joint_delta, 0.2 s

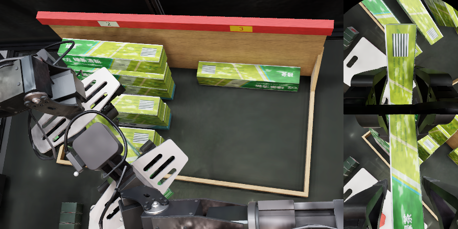R joints 4 1 6 -34 60 59, 82 -15 259, 45 44 -78, 71 -71 1, 51. L joints 17 19 -28 2 100 -117, 136 39 257, 0 1 -100, 70 -71 0, 33. Camera -17 -214 850, 29 22 -93, 6 -98 -21

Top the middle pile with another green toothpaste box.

R500500500500499500502 L500500500500500500490
